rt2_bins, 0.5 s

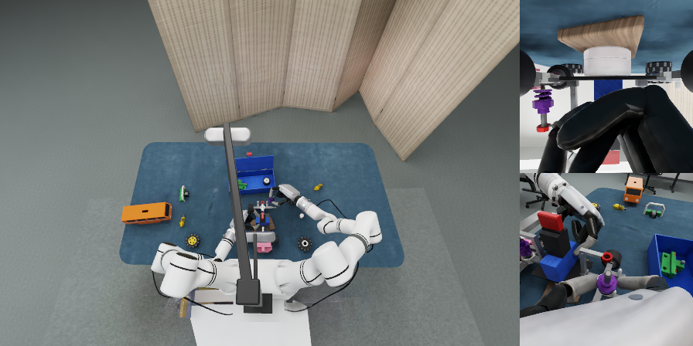R 383 -70 119, -22 86 -46, 96 29 7, 23, tips -1 95 123, -16 116 150, -14 79 81, -30 80 71, -46 83 61. L 283 2 79, 1 -95 -31, 100 1 0, 30, tips 0 91 123, 20 120 148, 18 80 81, 34 81 71, 54 79 71. Camera -100 -13 1288, 48 0 -88, -2 -100 -1

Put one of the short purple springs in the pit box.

0 166 121 137 70 124 156 255 128 128 128 128 128 128 128 128 128 128 128 128 128 128 128 128 128 128 128 128 128 255 128 128 128 128 128 128 128 128 128 128 128 128 128 128 128
